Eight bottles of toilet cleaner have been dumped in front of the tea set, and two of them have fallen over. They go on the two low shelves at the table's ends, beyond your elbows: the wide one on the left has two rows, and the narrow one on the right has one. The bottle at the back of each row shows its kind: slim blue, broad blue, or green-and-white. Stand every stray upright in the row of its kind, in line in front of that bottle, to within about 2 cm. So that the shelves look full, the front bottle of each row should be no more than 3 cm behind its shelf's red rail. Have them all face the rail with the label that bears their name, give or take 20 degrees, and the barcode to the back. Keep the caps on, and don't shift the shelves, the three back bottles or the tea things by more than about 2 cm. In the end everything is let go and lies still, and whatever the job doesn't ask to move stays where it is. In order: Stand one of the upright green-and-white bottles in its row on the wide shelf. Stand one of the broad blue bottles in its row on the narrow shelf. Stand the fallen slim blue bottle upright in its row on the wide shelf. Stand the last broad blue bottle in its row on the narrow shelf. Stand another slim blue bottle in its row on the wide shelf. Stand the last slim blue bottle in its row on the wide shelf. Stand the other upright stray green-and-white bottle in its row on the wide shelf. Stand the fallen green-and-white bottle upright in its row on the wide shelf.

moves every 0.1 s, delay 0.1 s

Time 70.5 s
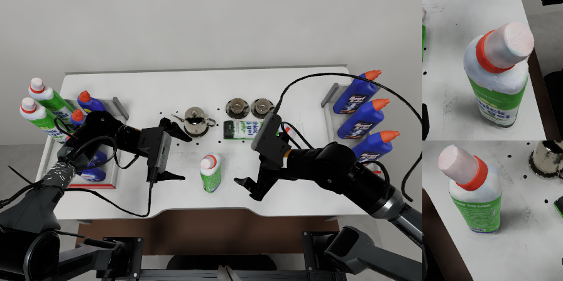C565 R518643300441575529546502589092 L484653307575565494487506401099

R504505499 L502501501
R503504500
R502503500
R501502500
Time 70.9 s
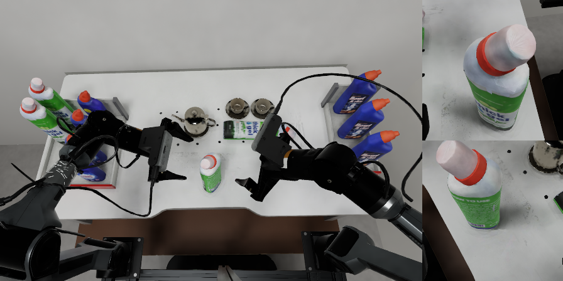C565 R518644300443577529547502588092 L484653307576565493487505401099

hold
hold
hold
L507506499498503500500
L515513498496505499500
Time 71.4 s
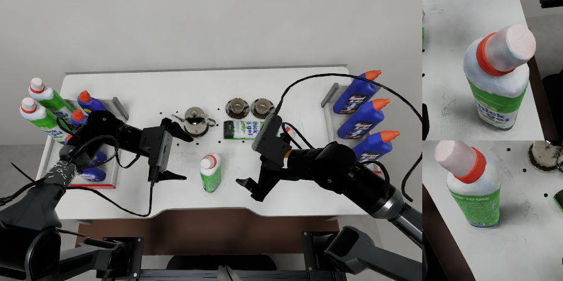C565 R519644300443577529547502588092 L485654307576565492486504401099

L526523499497506499500
L533530501499505499500
L532530501
L528527499
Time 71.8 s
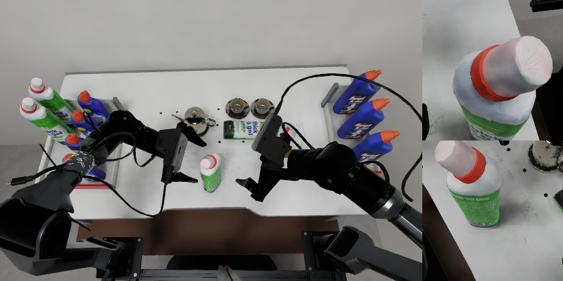C565 R519644300443577529547502588092 L495662306576563485480500402099

L519520497
L513515497
L506509498
L502506499
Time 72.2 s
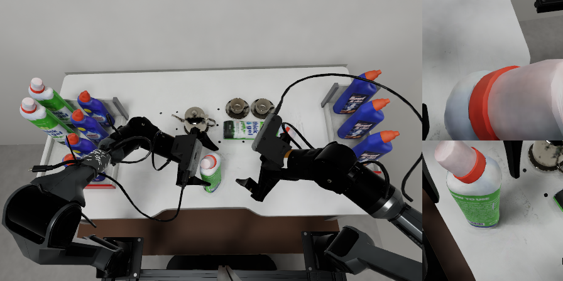C565 R519644300443577529547502588092 L500667306576563485480501402099

L500504499
L499503499
L498503499501500501460
L498503499501500501460
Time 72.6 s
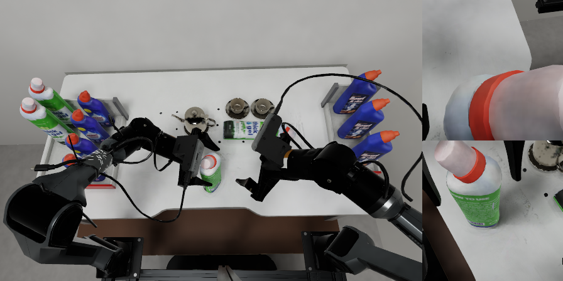C565 R519644300443577529547502588092 L501667306576563485480501402075

L499503499501500500460
L499502499501500500460
L499501499501500500460
L499501500500500500460
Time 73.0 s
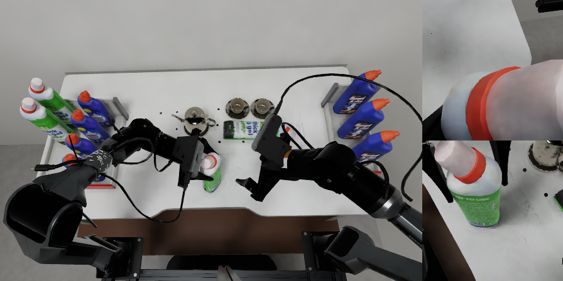C565 R519644300443577529547502588092 L501667306576563485480501402065

hold
L499495500
L500488500
L500479500
L500470500
L500464499
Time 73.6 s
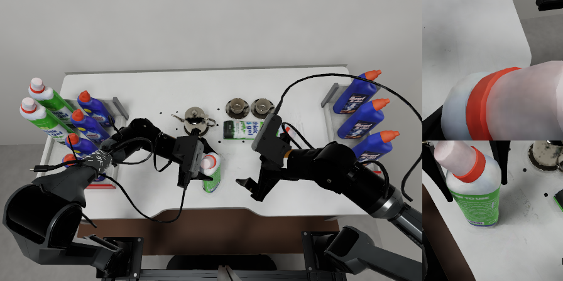C565 R519644300443577529547502588092 L499667306574566486481500402065

L503458498501501497490
L505461498502502495490
L505468498502502495490
L505474498502502495490
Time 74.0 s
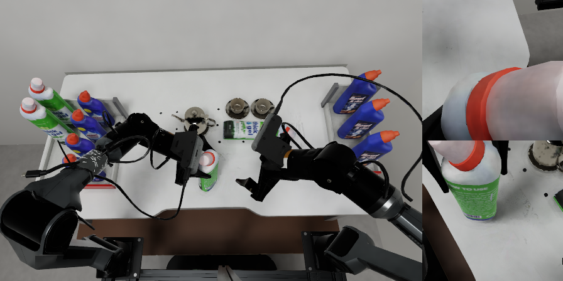C565 R519644300443577529547502588092 L499662306573567486481500402065

L505476498501501495490
L505476498501501495490
L505476499501501495490
L505480499502501496490
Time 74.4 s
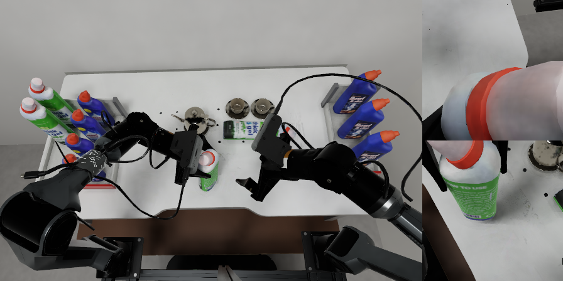C565 R519644300443577529547502588092 L500659306574566485480501402065

L504487499501500497490
L502493500
L502497500
hold
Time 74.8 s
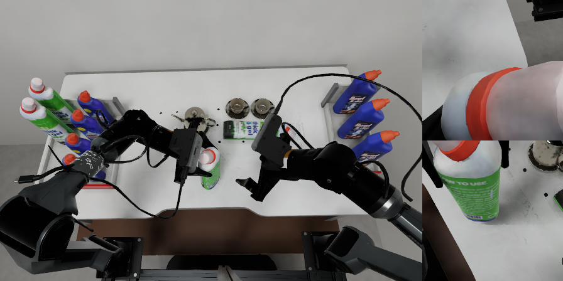C565 R519644300443577529547502588092 L500657305575564485480501402065

hold
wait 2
L493496505500497500490
L485491510500493500490
L469481519500485500490
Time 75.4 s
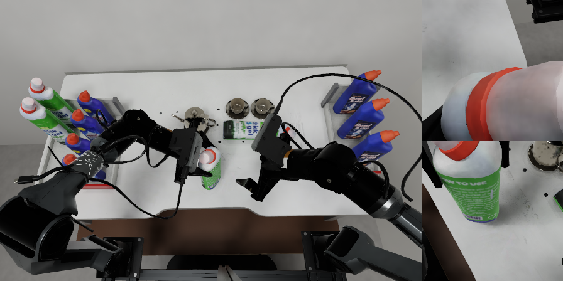C565 R519644300443577529547502588092 L499655306576564487482501402065

L456473527500479501490
L445468530500473501490
L439466531500470502490
L437466529501468501490
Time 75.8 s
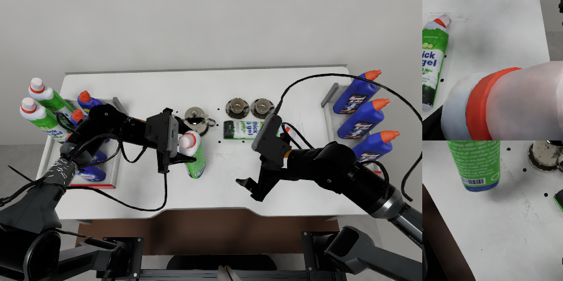C565 R519644300443577529547502588092 L483644316577563509510502401065

L436466528502466501490
L437467525503466500490
L437467523504466500490
L436467521505465501490
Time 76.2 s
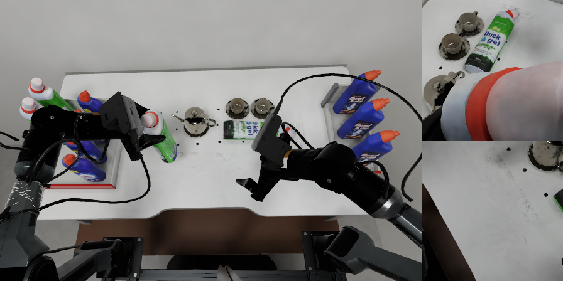C565 R519644300443577529547502588092 L460630324567561543551505414065

L435466519506465501490
L434466517508465502490
L433465515511465503490
L430464514513465505490
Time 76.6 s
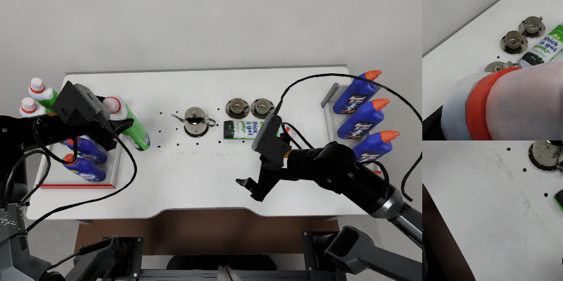C565 R519644300443577529547502588092 L441619327547558567577510437065

L426462513515464506490
L423462510516464509490
L420462507516464511490
L419469503514465513490
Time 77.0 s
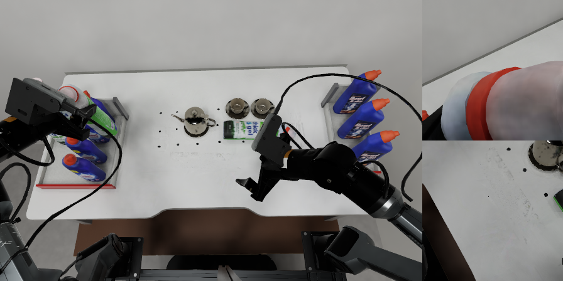C565 R519644300443577529547502588092 L419608328517550585592522468065

L418475500513466513490
L421493498507469510490
L424507497502471507490
L426528498497474502490
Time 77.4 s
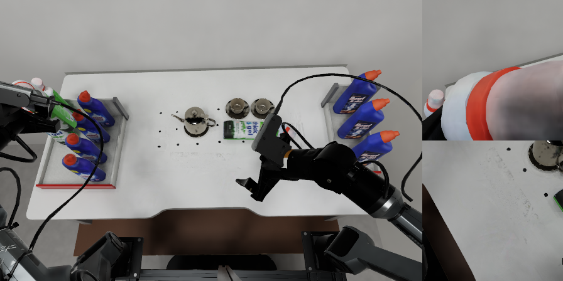C565 R519644300443577529547502588092 L399608326490547588596528496065

L425544501494476499490
L428556506494479495490
L431562508494480494490
L436564510495481493490
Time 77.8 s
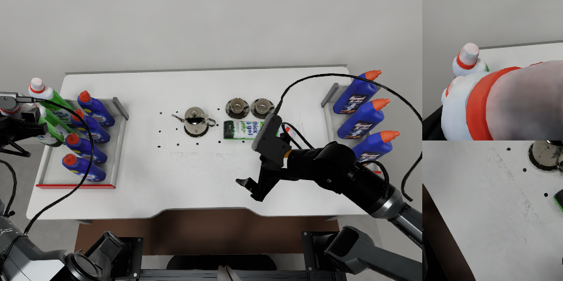C565 R519644300443577529547502588092 L384625327482556581598518510065

L441564512496482492490
L447561513498482492490
L451558513499482492490
L459545510500484495490
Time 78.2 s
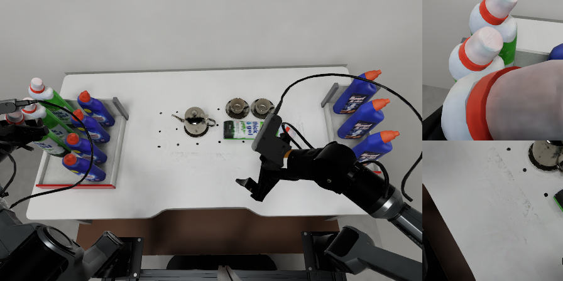C565 R519644300443577529547502588092 L371647331479563575597503524065

L466533506500486498490
L475518502499490502490
L483508500499494504490
L488503498499496504490
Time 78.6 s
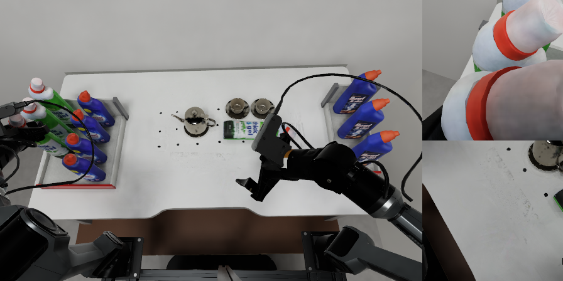C565 R519644300443577529547502588092 L365655333475564573594499534065

L489502497499497504490
L489503497498497504490
L489503497498498504490
L491503497498498503490
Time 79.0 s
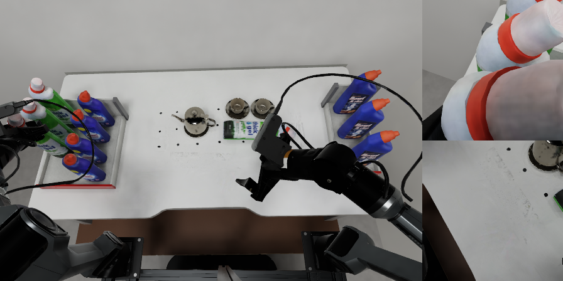C565 R519644300443577529547502588092 L364655333473563573594499535065

L494503498498499503490
L496501498
L498500499
hold
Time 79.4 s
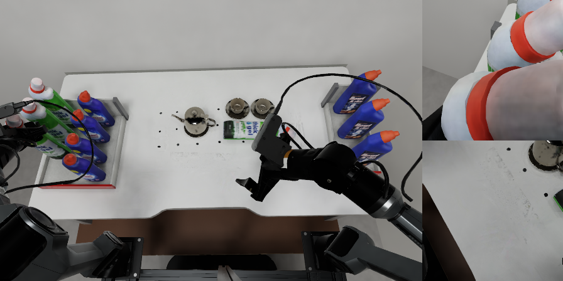C565 R519644300443577529547502588092 L363656333471564571593502536065

hold
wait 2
L501507500500500499490
L501515501
L501518501500500498490
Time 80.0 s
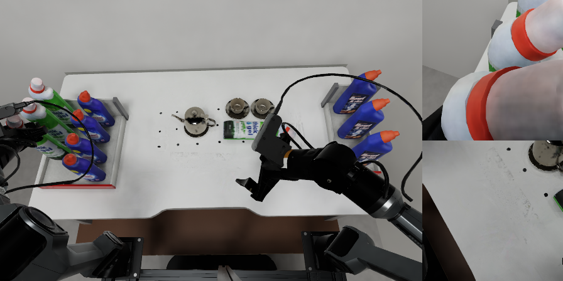C565 R519644300443577529547502588092 L363657333471564571593502536065

L501518501
L502513501
L501509501
L501507502
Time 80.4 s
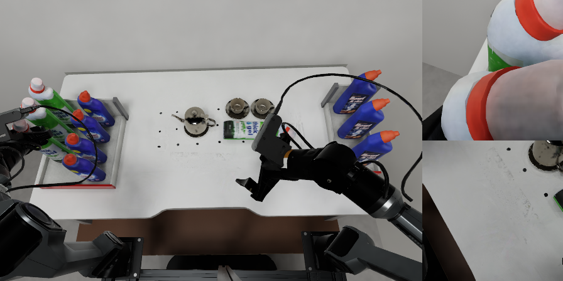C565 R519644300443577529547502588092 L363662332472565571593502536065

L502507502
L503505501
L504503501
L504503501501501498527
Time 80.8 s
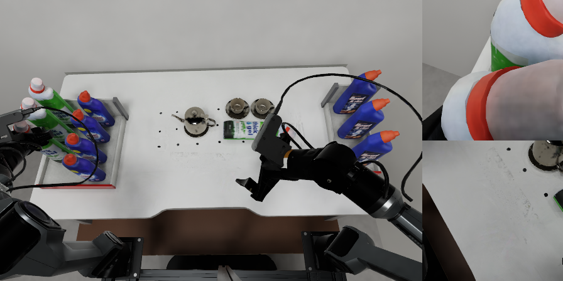C565 R519644300443577529547502588092 L362663333471564571593502537065

L504503501501501498527
L504504501500501498522
L506508498499501497500
L506509498499501497500
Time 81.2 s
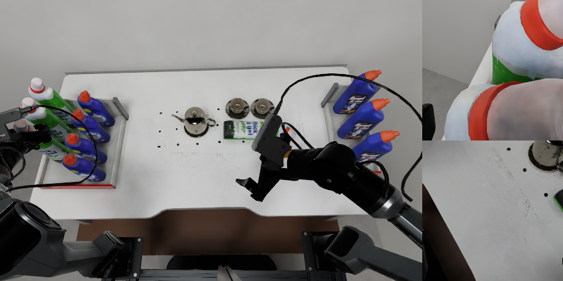C565 R519644300443577529547502588092 L362661333470562572593502537091

L506509498498501497500
L504508498
L505502493
L507497488
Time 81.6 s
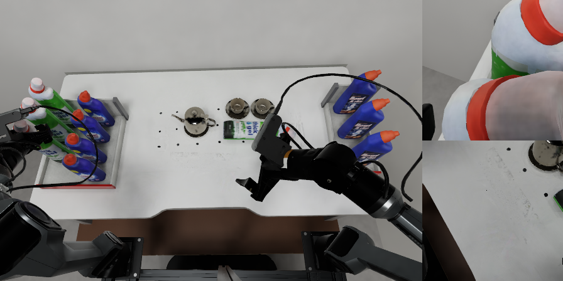C565 R519644300443577529547502588092 L363662332471563572593501537091

L510488481
L511480475
L511477472
L512476472
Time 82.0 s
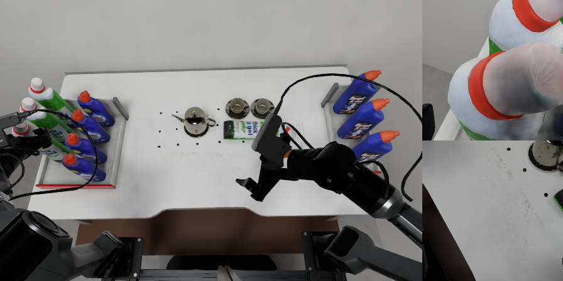C565 R519644300443577529547502588092 L365656326471563572593501537091

L511481476
L509486480
L506493488
L503498494
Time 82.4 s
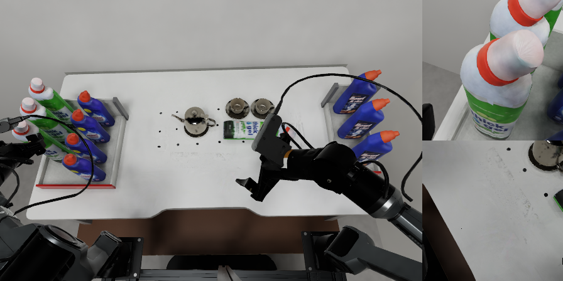C565 R519644300443577529547502588092 L368651319471563572593501536091

L502500497
L501500498
L501500498
L500500498
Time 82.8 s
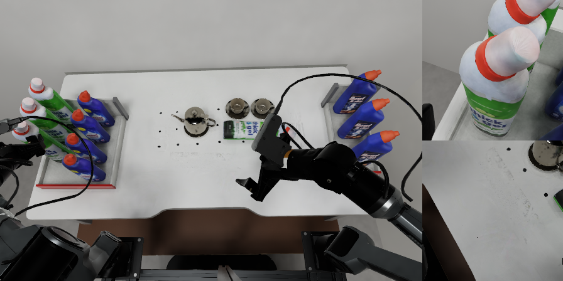C565 R519644300443577529547502588092 L368651319472563572593501536091

hold
hold
hold
hold
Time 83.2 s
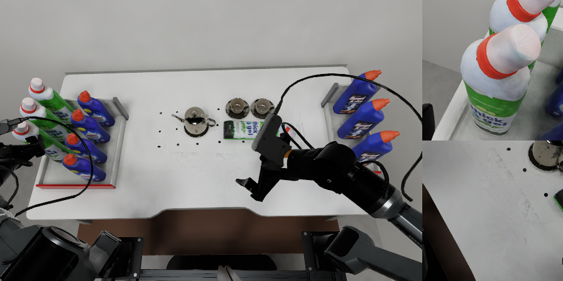C565 R519644300443577529547502588092 L368651319472564572593501536091

R502506508500499497500
R505512516499498493500
R511524531497495487500
R516533542495493482500
R521540550494489481500
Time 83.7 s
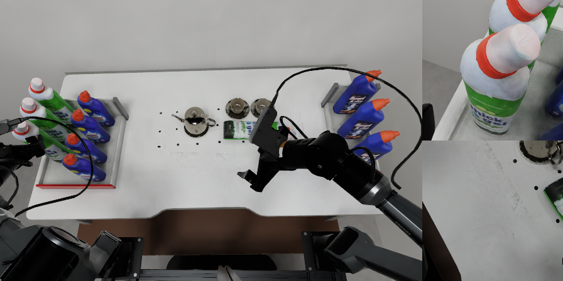C565 R521651309453584525544498590092 L368651319472564572593501536091

R524542554493486482500
R525543555493484486500
R526543555493482490500
R526543554494481494500
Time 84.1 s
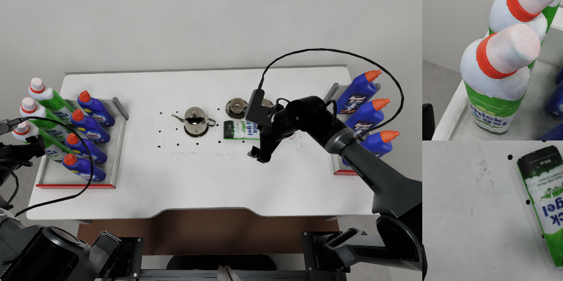C565 R531668331467594510527499596092 L368651319472564572593501536091

R526543554495481497500
R525541550496482500500
R523539547498482502500
R517530534499486503500
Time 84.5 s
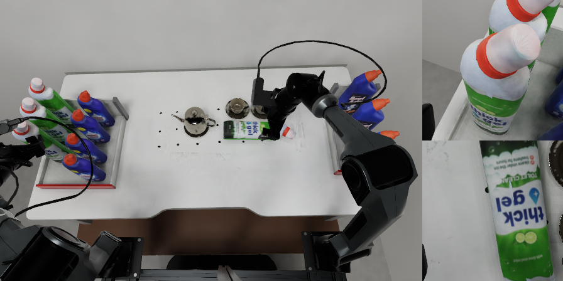C565 R539682348468595502511502599092 L368651319472564572593501536091

R512521524500489504500
R505510511500493503500
R501502503499496502500
R499498498
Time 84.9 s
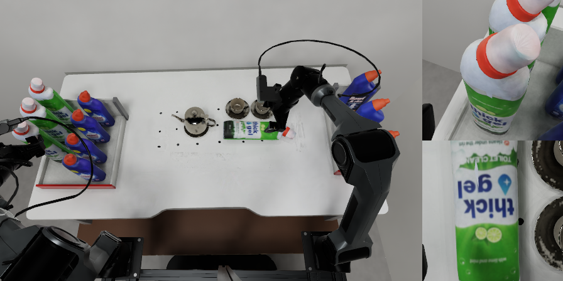C565 R542688354466594499502501600092 L368651319472564572593501536091

R499498497
R499498496
R499498496
R499499497
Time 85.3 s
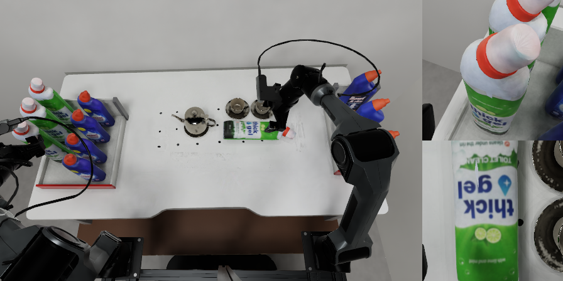C565 R542687354466594498501502600092 L368651319472564572593501536091

hold
hold
hold
R497509500
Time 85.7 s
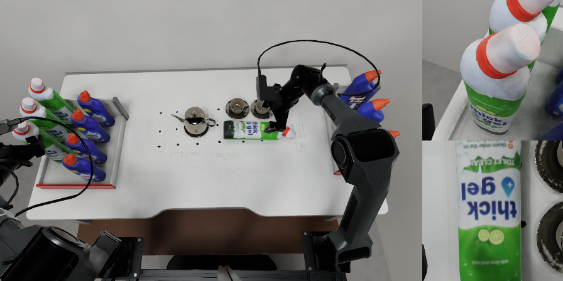C565 R541687354465594498501503600092 L368651319472564572593501536091

R492519500
R487535500501500501500
R483548500
R481548500
R483542501
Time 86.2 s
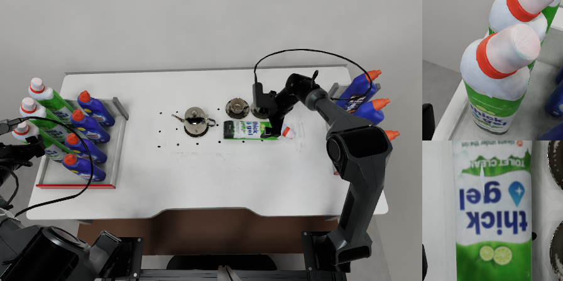C565 R538700352464593497501504600092 L368651319472564572593501536091

R487529502
R491520502
R494512502
R496507501
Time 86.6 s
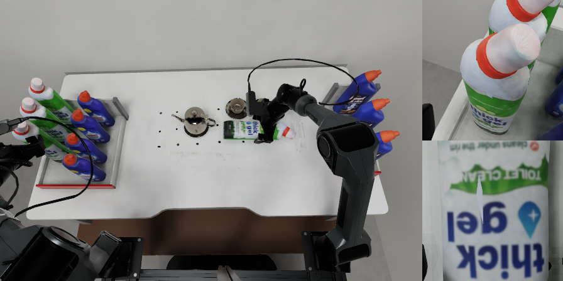C565 R535707353464593497501503600092 L368651319472564572593501536091

R497505500
R497504500
R498503500501500500460
R498504500501500500460
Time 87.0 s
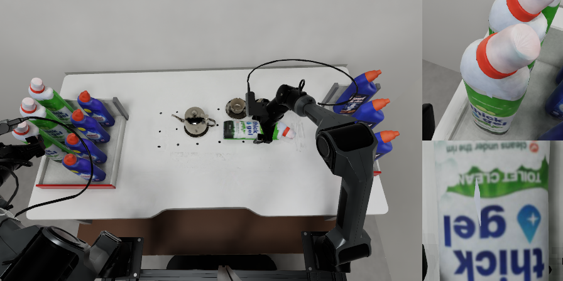C565 R535707353464593498501503600077 L368651319472564572593501536091

R498503500501500500460
R499502500501500500460
R499502500500500500460
R499502500500500500460
